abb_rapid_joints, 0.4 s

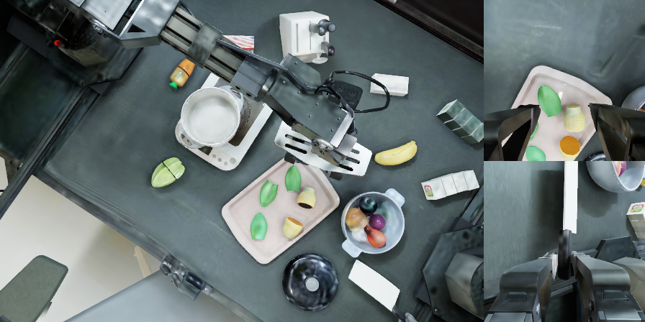R joints 83 6 44 -21 79 91, -144 -381 49, 62 29 -73, 76 -2 65, 13. L joints 3 35 -23 -1 71 -99, 12 -67 91, -1 -13 -99, 19 -97 12, 49. Camera -108 8 731, 8 6 -99, 54 -84 -1
T_ROB_R: MoveAbsJ [83.2,6.0,44.4,-21.4,78.5,91.1], vmax, fine, tool0;
T_ROB_R: g_MoveTo 13.3;
T_ROB_L: MoveAbsJ [3.4,35.2,-23.4,-0.9,71.4,-98.8], vmax, fine, tool0;
T_ROB_L: g_MoveTo 48.7;

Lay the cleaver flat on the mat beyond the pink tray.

T_ROB_R: MoveAbsJ [81.3,11.1,45.5,-23.5,76.4,90.4], vmax, fine, tool0;
T_ROB_R: g_MoveTo 0.0;
T_ROB_L: MoveAbsJ [-1.6,45.5,-38.0,-0.7,77.9,-107.4], vmax, fine, tool0;
T_ROB_L: g_MoveTo 49.4;
